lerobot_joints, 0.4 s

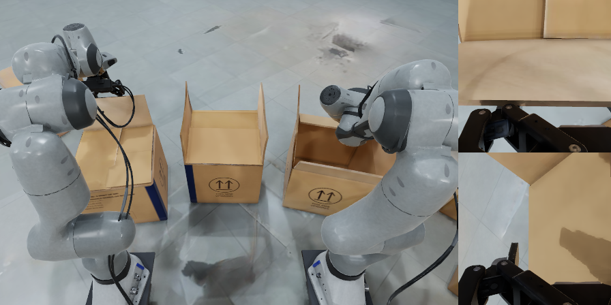R joints 5 -1 -15 -140 -77 150 -11, 542 -521 400, 39 -55 -74, -80 21 -57, 88. L joints 6 15 6 -104 -3 124 8, 635 495 449, 9 1 -100, -11 99 0, 88. Camera -296 0 1214, 64 -1 -77, -2 -100 0
{"right_j1.pos": 5.2, "right_j2.pos": -1.4, "right_j3.pos": -15.4, "right_j4.pos": -140.3, "right_j5.pos": -76.7, "right_j6.pos": 150.3, "right_j7.pos": -10.8, "right_grip.pos": 100, "left_j1.pos": 6.4, "left_j2.pos": 14.8, "left_j3.pos": 5.6, "left_j4.pos": -104.5, "left_j5.pos": -2.8, "left_j6.pos": 123.6, "left_j7.pos": 7.8, "left_grip.pos": 100}

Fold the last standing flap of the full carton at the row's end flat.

{"right_j1.pos": 5.3, "right_j2.pos": -1.0, "right_j3.pos": -15.4, "right_j4.pos": -135.1, "right_j5.pos": -66.6, "right_j6.pos": 149.2, "right_j7.pos": -21.9, "right_grip.pos": 100, "left_j1.pos": 6.3, "left_j2.pos": 9.5, "left_j3.pos": 5.7, "left_j4.pos": -112.4, "left_j5.pos": -1.6, "left_j6.pos": 125.7, "left_j7.pos": 7.4, "left_grip.pos": 100}
